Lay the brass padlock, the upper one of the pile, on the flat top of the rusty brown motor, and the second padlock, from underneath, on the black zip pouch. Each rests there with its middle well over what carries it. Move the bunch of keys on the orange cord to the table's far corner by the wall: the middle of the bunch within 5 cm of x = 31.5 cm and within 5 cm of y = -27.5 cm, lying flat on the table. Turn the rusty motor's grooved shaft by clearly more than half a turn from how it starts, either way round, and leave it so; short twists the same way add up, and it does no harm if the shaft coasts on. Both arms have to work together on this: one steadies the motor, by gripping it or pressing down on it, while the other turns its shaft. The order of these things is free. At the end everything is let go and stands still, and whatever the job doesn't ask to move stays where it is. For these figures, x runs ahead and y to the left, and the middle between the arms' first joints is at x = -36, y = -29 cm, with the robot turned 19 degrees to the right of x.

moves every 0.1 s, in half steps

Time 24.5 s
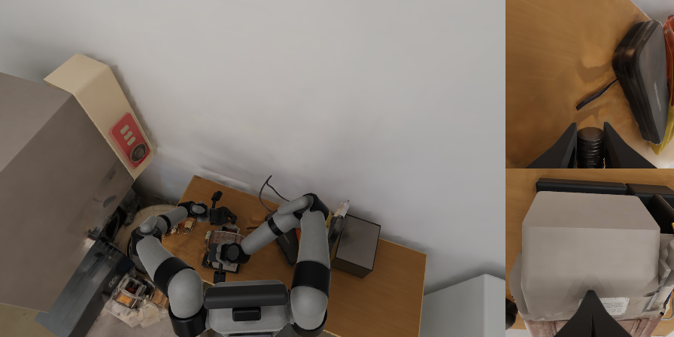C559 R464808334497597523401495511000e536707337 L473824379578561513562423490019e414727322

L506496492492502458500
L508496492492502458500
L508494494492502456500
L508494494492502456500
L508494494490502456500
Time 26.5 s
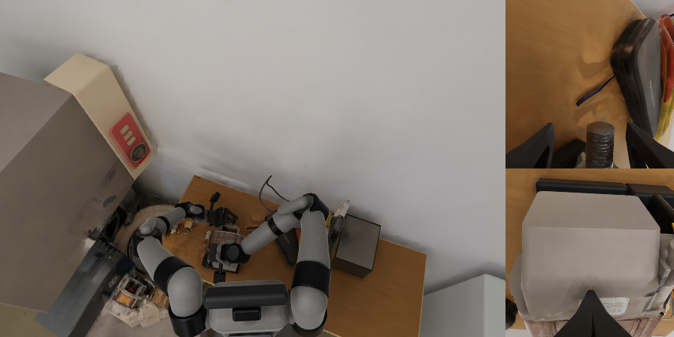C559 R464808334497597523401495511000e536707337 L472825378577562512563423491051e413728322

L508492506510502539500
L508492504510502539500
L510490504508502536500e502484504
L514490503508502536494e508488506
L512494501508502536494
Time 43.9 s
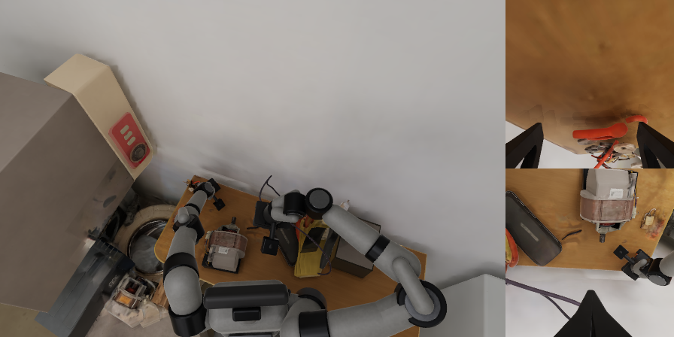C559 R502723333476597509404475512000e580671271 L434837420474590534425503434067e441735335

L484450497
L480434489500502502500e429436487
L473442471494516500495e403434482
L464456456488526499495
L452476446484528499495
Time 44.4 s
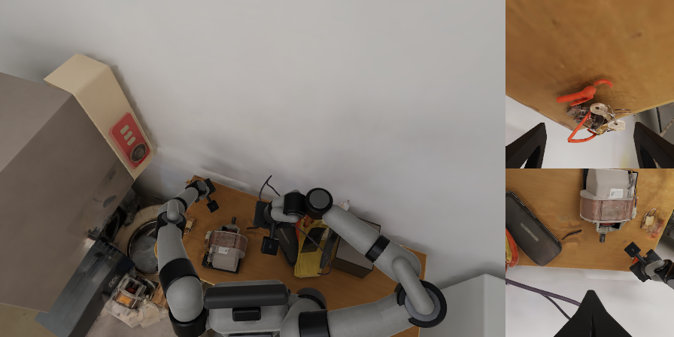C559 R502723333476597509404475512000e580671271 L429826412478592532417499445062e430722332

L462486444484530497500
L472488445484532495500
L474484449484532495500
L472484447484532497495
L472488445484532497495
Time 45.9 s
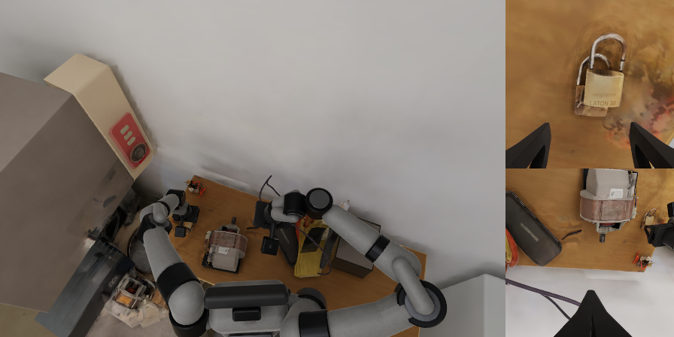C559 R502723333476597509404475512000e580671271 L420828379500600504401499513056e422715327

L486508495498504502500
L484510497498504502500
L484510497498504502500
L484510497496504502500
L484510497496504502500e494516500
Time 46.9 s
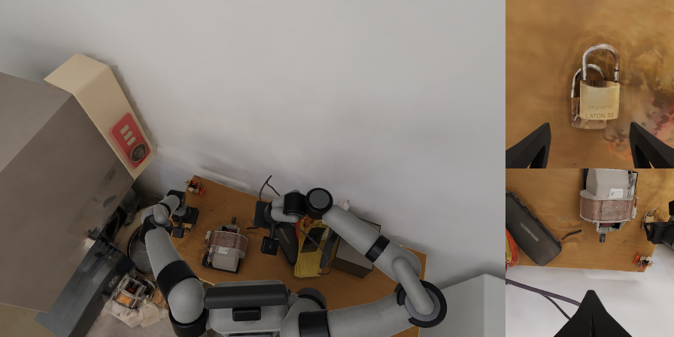C559 R502723333476597509404475512000e580671271 L419831379500600501402500518056e422718327

L488502497
L492502498
L496502498
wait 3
L494508498
L490518496500502500500
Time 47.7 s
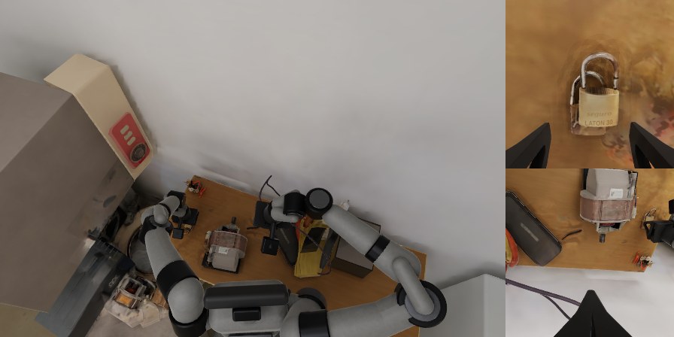C559 R502723333476597509404475512000e580671271 L418832377500600500402500518056e422719327

L490516498
L492512502
L500510508
L498512508
L500512506
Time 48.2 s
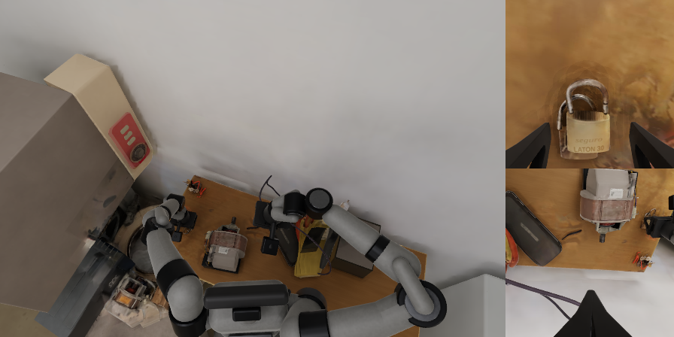C559 R502723333476597509404475512000e580671271 L416836375499600499402499519056e422722327

L500506508e492510498
L500506508e492510498
L498508502
L498514496
L502510500
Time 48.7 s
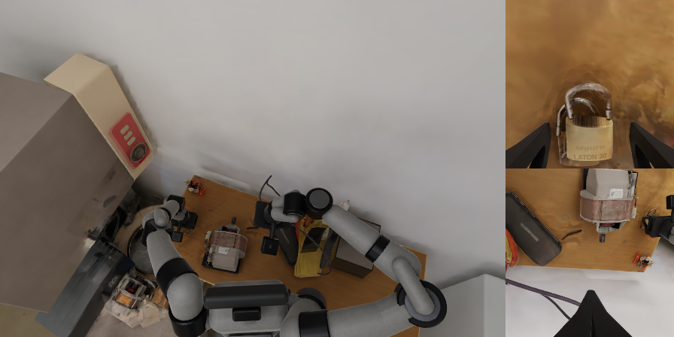C559 R502723333476597509404475512000e580671271 L417839376500600499402500519056e422724327

L500502506502500500465
L498496510502500500465
L498496508502500500480
L498496508502500500490
L500496508502500500490
L498496506502500500490
L498498504
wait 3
L500486502500494500490
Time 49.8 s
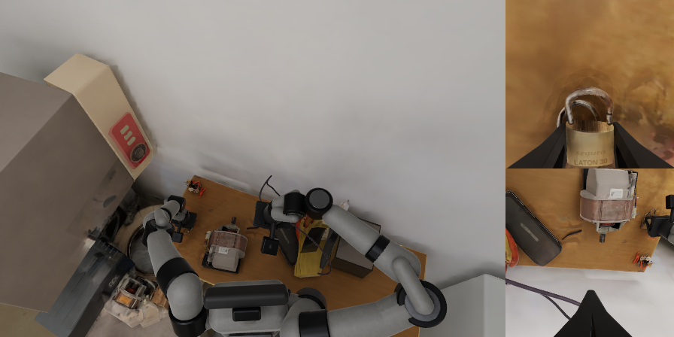C559 R502723333476597509404475512000e580671271 L416839376499600500402500519032e421724327

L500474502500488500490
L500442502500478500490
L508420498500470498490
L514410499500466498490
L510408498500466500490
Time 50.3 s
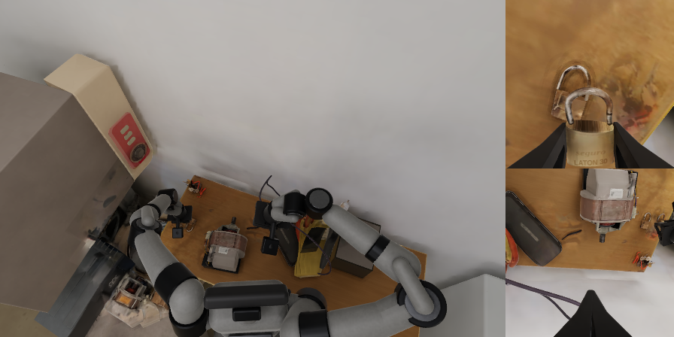C559 R502723333476597509404475512000e580671271 L415823377498600500400498493031e415712323

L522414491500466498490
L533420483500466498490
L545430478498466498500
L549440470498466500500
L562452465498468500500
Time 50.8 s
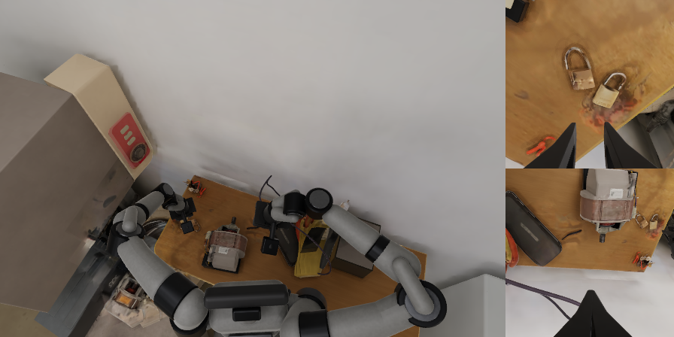C559 R502723333476597509404475512000e580671271 L423806373499600501408499461019e410698314

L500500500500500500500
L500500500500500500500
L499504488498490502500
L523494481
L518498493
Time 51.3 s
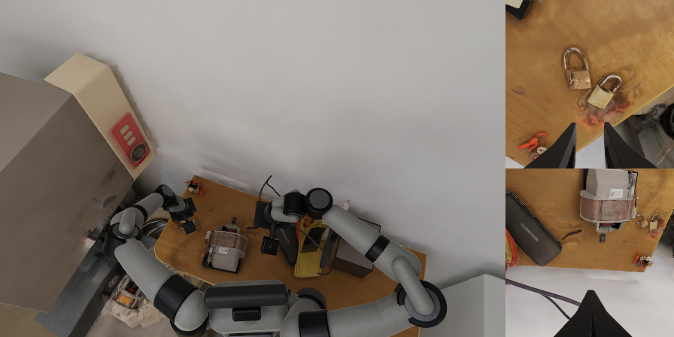C559 R502723333476597509404475512000e580671271 L422805373497600501410498456019e409696312

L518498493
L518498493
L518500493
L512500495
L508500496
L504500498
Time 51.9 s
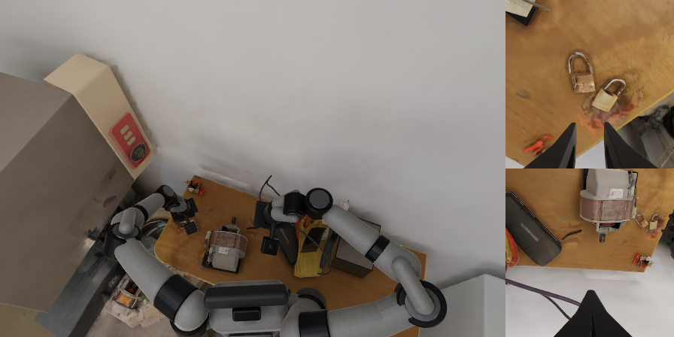C559 R502723333476597509404475512000e580671271 L424805372498600501410499457019e409696313

hold
hold
L496508504500506500500
L492516510502512500500
L483534523506522500509
L463552530508526502509
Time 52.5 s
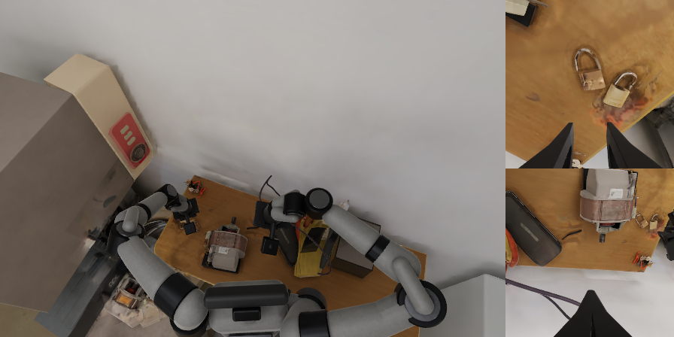C559 R502723333476597509404475512000e580671271 L424808375499600504405500470025e411699315

L457560532506528502511
L463560530506530500508
L467560531506532500510
L467558525506528502507
L475542515502516502500
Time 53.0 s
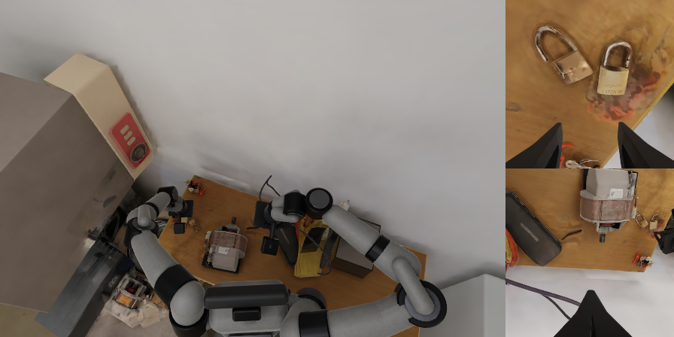C559 R502723333476597509404475512000e580671271 L417821383500599510400500497039e415710322

L484536509502508500500
L483532511504506500500
L480534507502506500500
L482532505
L484524505502502502500
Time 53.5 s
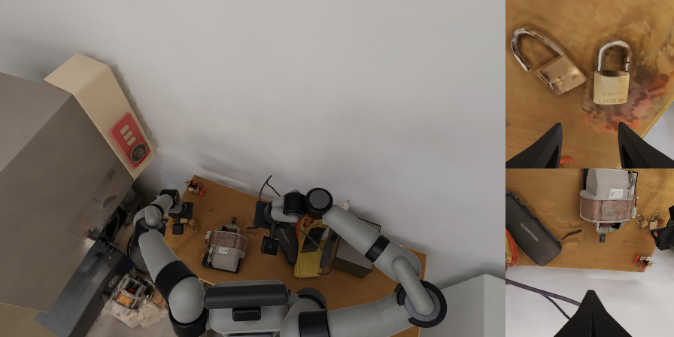C559 R502723333476597509404475512000e580671271 L415828385501599512400501504039e418717325

L486518503
L484512501
L482512501
L486512503
L486514501
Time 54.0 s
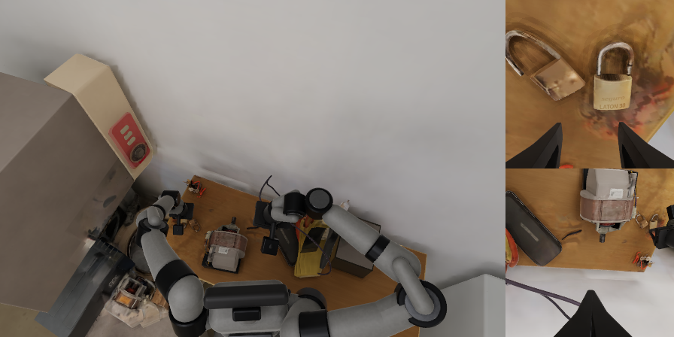C559 R502723333476597509404475512000e580671271 L415831385501599512400500505039e419719326

L486516499
L484514501
L486508501
L488504501
L486502501
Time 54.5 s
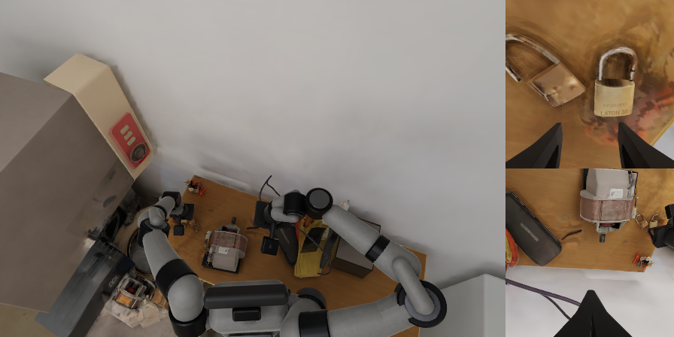C559 R502723333476597509404475512000e580671271 L415833385501599512400500505039e420721326

L486502501
L486502501
L488502499
L492502500
L496502500
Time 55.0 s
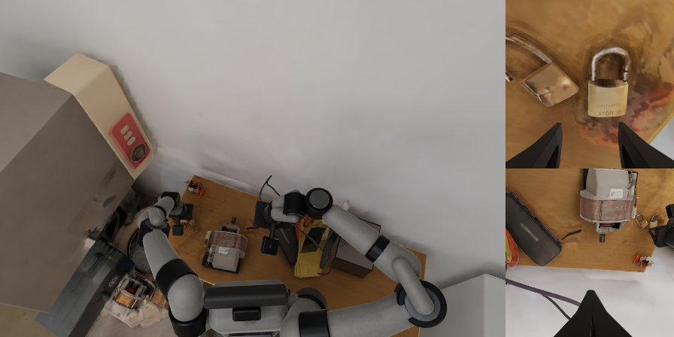C559 R502723333476597509404475512000e580671271 L414833385500599512400500504039e420722326

hold
hold
hold
L490508502
L482516501502502500500
L486516499
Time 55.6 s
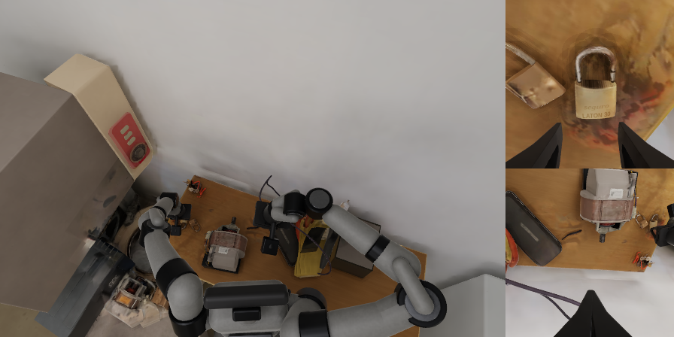C559 R502723333476597509404475512000e580671271 L411835386500599513400499505039e420723327

L494518498
L500516502
L500516500
L498514498
L500508500e490508496
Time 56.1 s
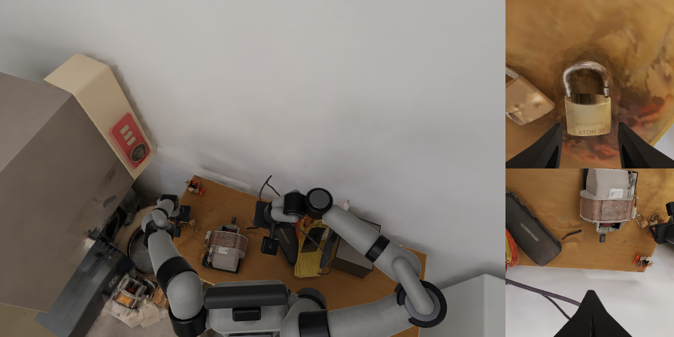C559 R502723333476597509404475512000e580671271 L410838387500599514400500505039e422727327

L500506500e490506496
L498512492
L507518488
L510516492
L502506496500500500479
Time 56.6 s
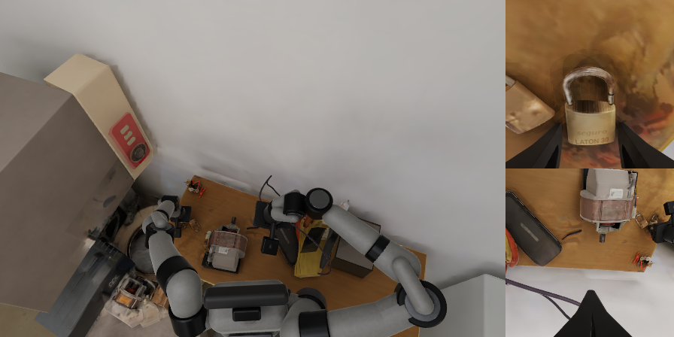C559 R502723333476597509404475512000e580671271 L411840386501599514400500505036e422729327

L498500498500498500479
L502498500500500500487
L504498500500500500487
L504500500500500500487
L500500500
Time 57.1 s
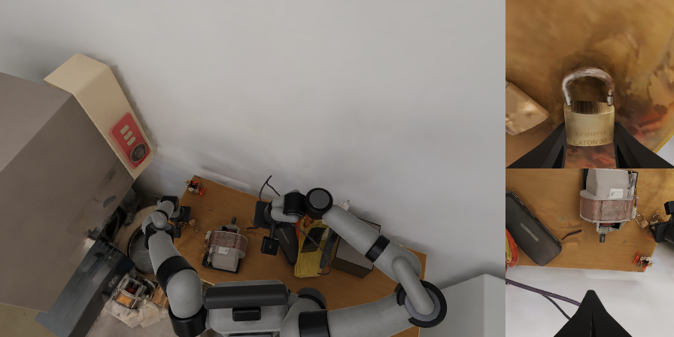C559 R502723333476597509404475512000e580671271 L410840386500599514400499505033e421728327

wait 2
L502486500500496500490
L502474498500492500490
L504436504500482498490
L502408504500472500490
L500388506502468500490
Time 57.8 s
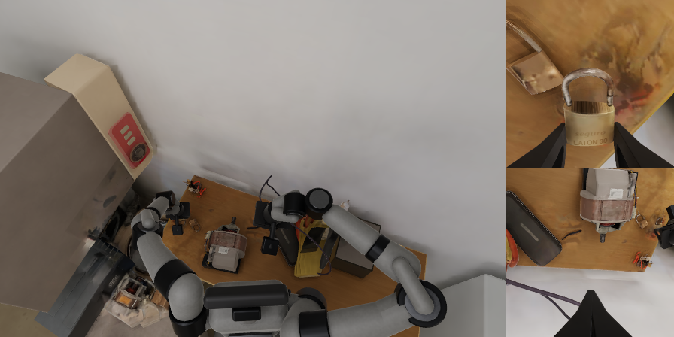C559 R502723333476597509404475512000e580671271 L411828386498599514401500487033e415718323

L502382502502466500490
L519394487502464500490
L535406478502464500490
L558424467502464500490
L570432459502464500490
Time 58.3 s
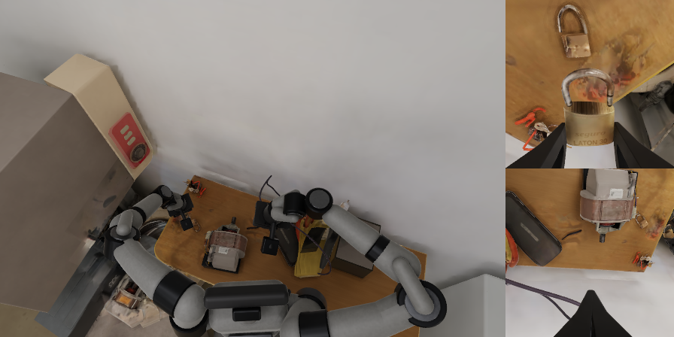C559 R502723333476597509404475512000e580671271 L419806380493599512411500454033e407699312

L572450457500470500490
L562464463502476500490
L558472465502478500490
L539484476500488500490
L543488478500486500490
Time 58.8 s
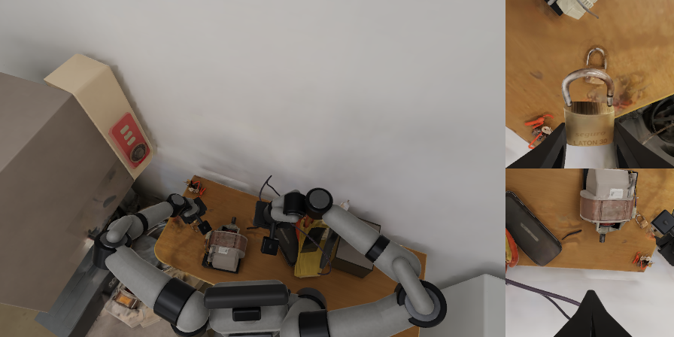C559 R502723333476597509404475512000e580671271 L432799371491599511422500437033e405692306

L551490468502478500490
L574490455500480498490e496496494
L547492474500490498490e496502498
L543498474500486498490
L552504466500478500490
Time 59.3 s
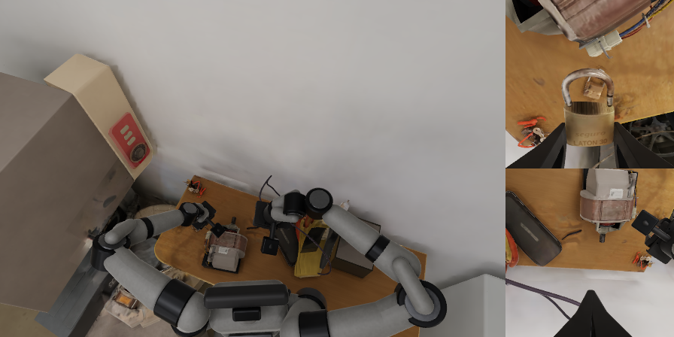C559 R502723333476597509404475512000e580671271 L443798365488599511436501424033e405691305

L574506451498480498490
L554506464498490498490
L548510466498488498490
L550508466500482500490
L564510461498486498490
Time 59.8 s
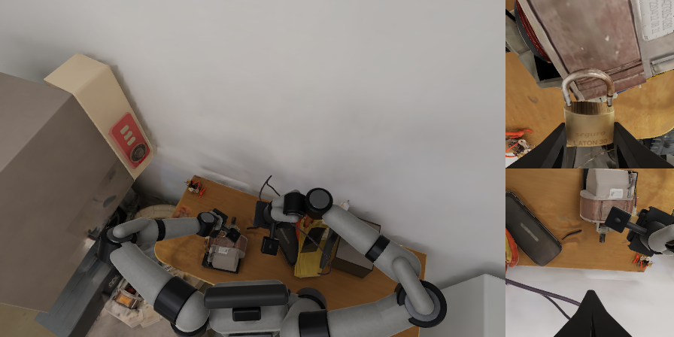C559 R502723333476597509404475512000e580671271 L454800356486599508449499414033e408694310

L555508468498492496490
L537514482500494498490
L526518491
L524522491500500496490
L516518493
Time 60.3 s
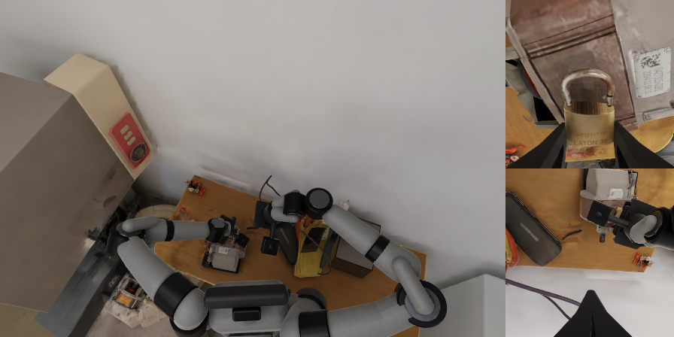C559 R502723333476597509404475512000e580671271 L461804351487599506453499412033e410698315

L512514497502498498490
L508508500
L506508502
L504510504
L504512502
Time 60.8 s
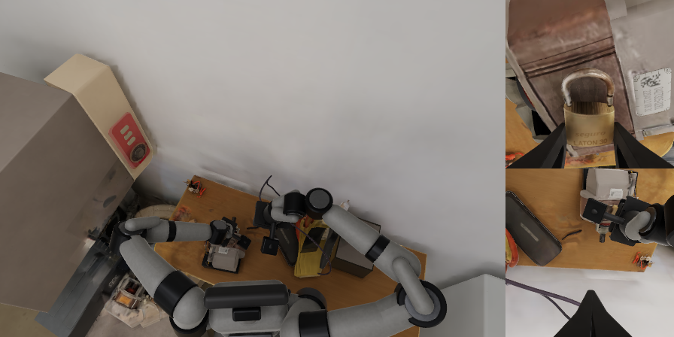C559 R502723333476597509404475512000e580671271 L463806350488599506453499412033e410700316

L502514504
L500510508
L496506510
L496504510
L496502510
L496502510
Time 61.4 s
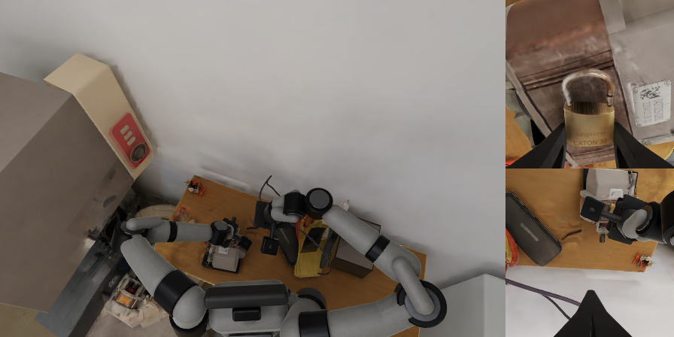C559 R502723333476597509404475512000e580671271 L464807350488599505453499412033e411701317

L496502510
L498502508
L500500504
L500500502
hold
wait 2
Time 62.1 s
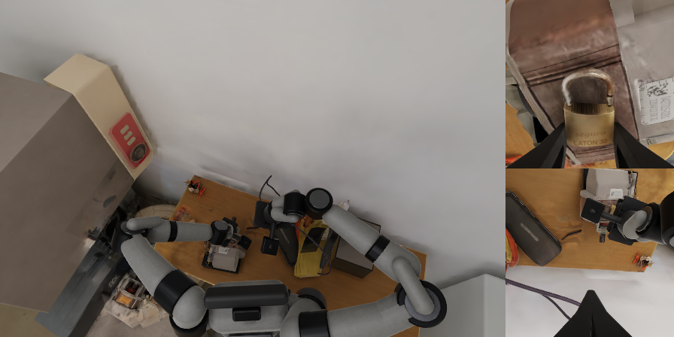C559 R502723333476597509404475512000e580671271 L463807351488599506454500411033e411702317

L500500502500500500520
L500500502500500500520
L498500500500500502515
hold
hold
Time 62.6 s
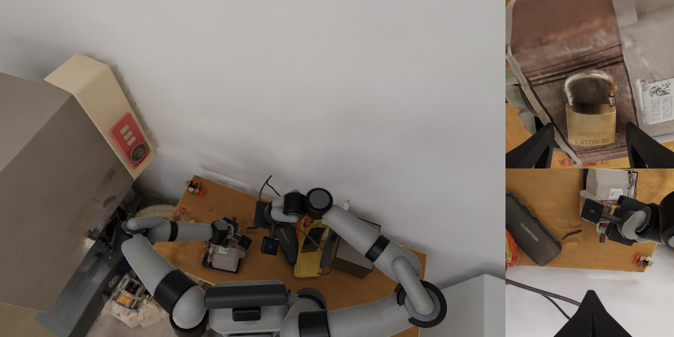C559 R502723333476597509404475512000e580671271 L463807351488599507453500411051e411701316

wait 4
L500488500
L500474500
L483454511498504496500
L465442522494510492500
L452456534494512492500
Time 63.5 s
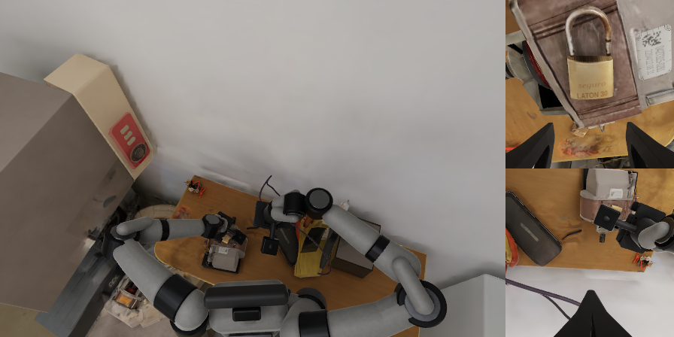C559 R502723333476597509404475512000e580671271 L458800354490599505450499414051e408695311

L444478540496512492500
L432494541496512494500
L455496524496506496500
L461498526496508494500
L459504528494514492500
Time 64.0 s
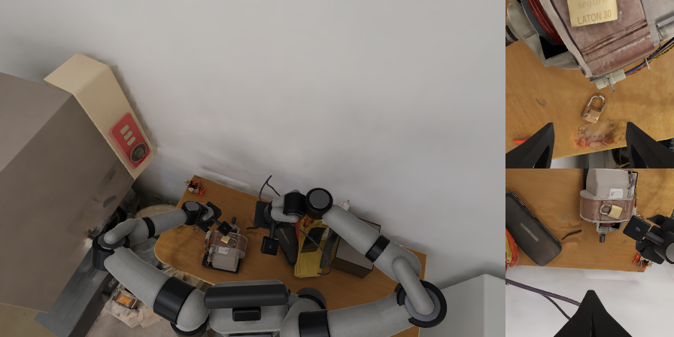C559 R502723333476597509404475512000e580671271 L447797363497600503441500420051e404693305

L434506539494512494500
L457506522496506496500
L465514520496508494500
L461524526494514490500
L442530537494514492500
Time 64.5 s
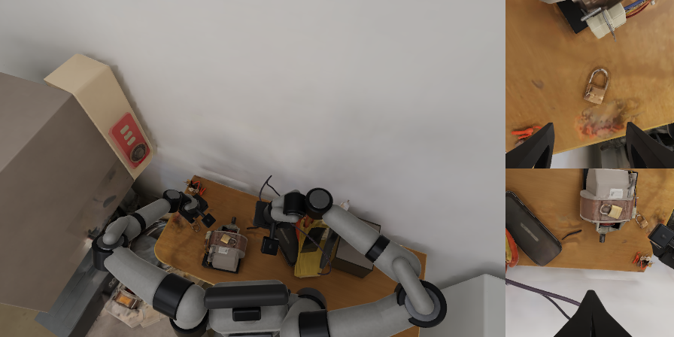C559 R502723333476597509404475512000e580671271 L433800372502600499433501425051e402697307

L467522519494508494500
L481532513494510492500
L481546519495516488500
L463558526494514490500
L482544509494510494500
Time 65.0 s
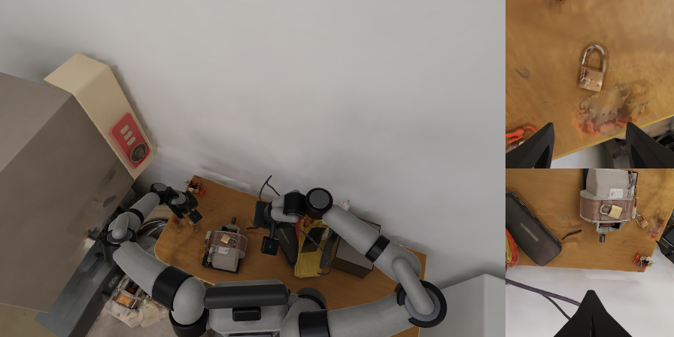C559 R502723333476597509404475512000e580671271 L423809378507600495427502432051e404707313

L498548504494510492500
L504560506495516488500
L492572508494514490500
L500556494494510492500
L510548490494508492500
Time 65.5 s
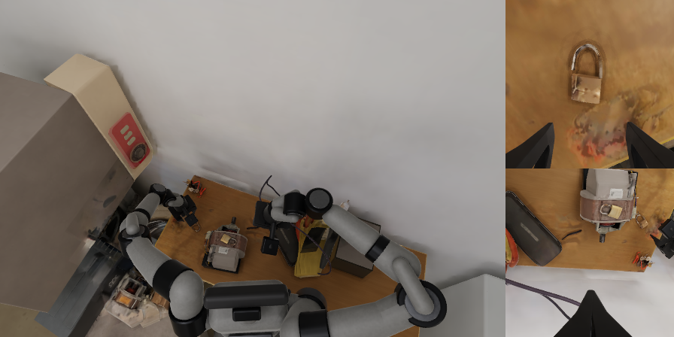C559 R502723333476597509404475512000e580671271 L420822380512599490420504439051e409719320

L512540499496510492500
L510540500498508494500
L512540493496508494500e514540511
L512530493496506494500
L506524492496504496500
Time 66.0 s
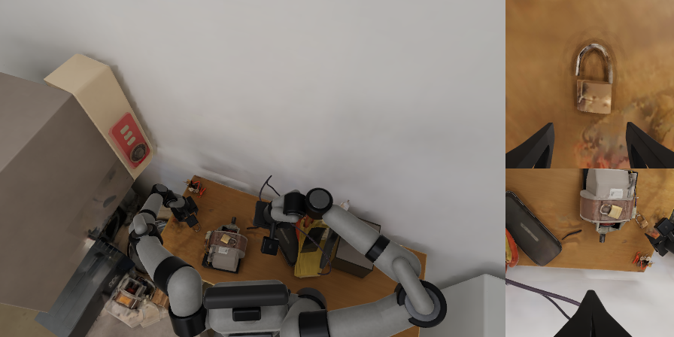C559 R502723333476597509404475512000e580671271 L421829382515598489417506444051e413727324

L504516492
L508514496
L510510498500504496500
L508512498
L508514496498502496500
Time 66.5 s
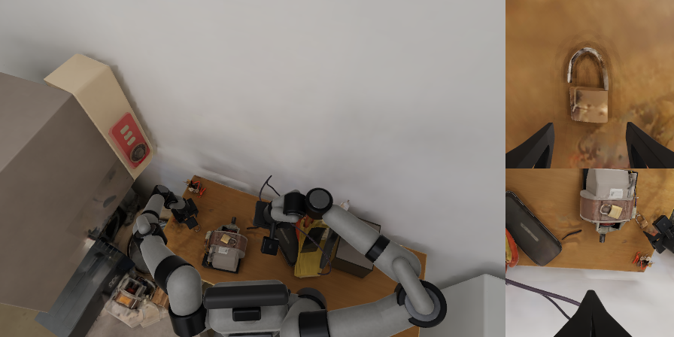C559 R502723333476597509404475512000e580671271 L421832381515598488416506446051e415730325

L508514496498502494500
L508512494498502496500
L508508494
L506502496
L502502496
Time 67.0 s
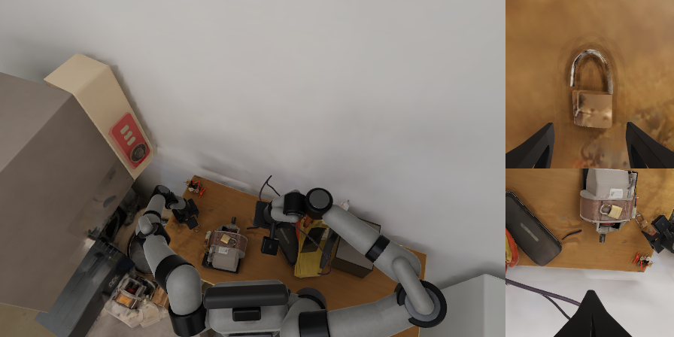C559 R502723333476597509404475512000e580671271 L421833381516598487416507446051e416732326

L502502498
L502502496
L504502496
L504500500
L506498502
hold
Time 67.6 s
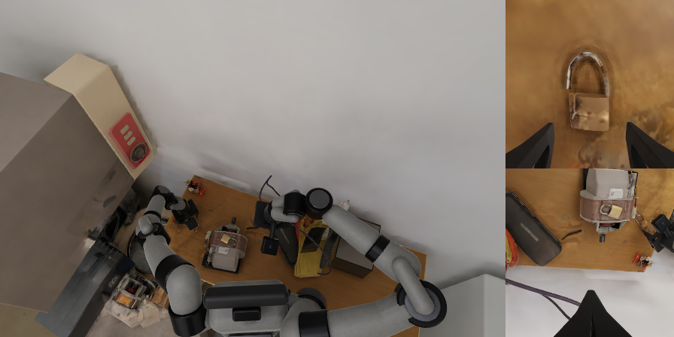C559 R502723333476597509404475512000e580671271 L421834381516598487416506446051e416732326

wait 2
L502508500
L504518498500498498500
L504518494
L498518490
L496514498
